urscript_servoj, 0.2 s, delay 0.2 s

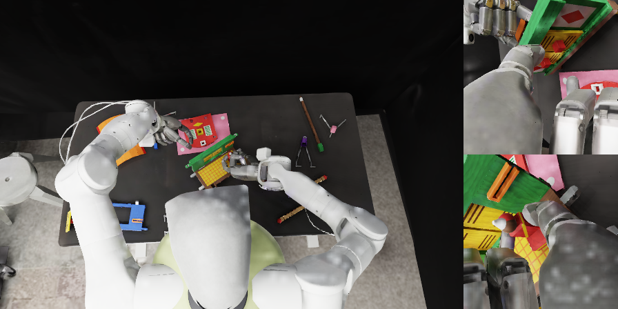R joints 42 -45 23 95 125 -34 1, 455 -44 86, 84 42 -34, 44 -90 -1, 20, tips -39 -79 198, -37 -106 197, -20 -74 103, 1 -77 96, 20 -84 87. L joints 106 -21 -61 58 -12 40 7, 482 109 132, -61 -58 -54, 64 4 -76, 41, tips -47 69 201, -46 119 201, -20 74 102, 0 76 96, 18 82 86. Camera 58 -20 1217, 33 -2 -94, -3 -100 1
servoj([0.7247, -0.7791, 0.4010, 1.6514, 2.1795, -0.5896, 0.0156]) # right
rq_move(201) # right
set_thumb([-0.039, -0.079, 0.198]) # right
set_index([-0.037, -0.106, 0.197]) # right
set_middle([-0.020, -0.074, 0.103]) # right
set_ring([0.001, -0.077, 0.096]) # right
set_little([0.020, -0.084, 0.087]) # right
servoj([1.8526, -0.3732, -1.0584, 1.0192, -0.2049, 0.6989, 0.1230]) # left
rq_move(146) # left
set_thumb([-0.047, 0.069, 0.201]) # left
set_index([-0.046, 0.119, 0.201]) # left
set_middle([-0.020, 0.074, 0.102]) # left
set_ring([0.000, 0.076, 0.096]) # left
set_little([0.018, 0.082, 0.086]) # left

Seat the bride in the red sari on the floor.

servoj([0.7256, -0.7671, 0.3901, 1.6720, 2.1727, -0.5927, 0.0278]) # right
rq_move(255) # right
rq_move(148) # left
set_index([-0.046, 0.120, 0.202]) # left
